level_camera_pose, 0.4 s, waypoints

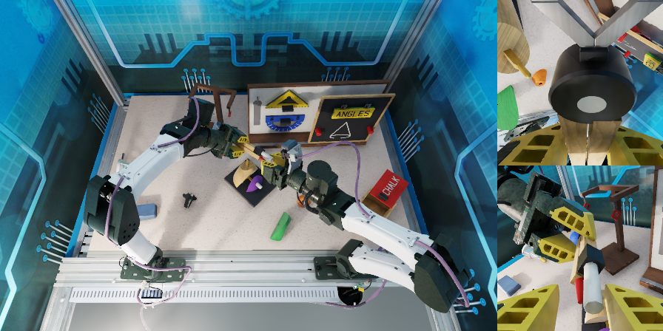R 52 708 421, -73 16 67, 68 24 69, 34. L -22 728 489, 80 57 18, 37 -71 60, 26. Camera 961, -1 87 50, 100 1 0
R513677355427516567568524569034 L495682372580557518537429560026

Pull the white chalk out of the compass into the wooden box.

R513677356429516569570523567033 L495682372580557518537429560015
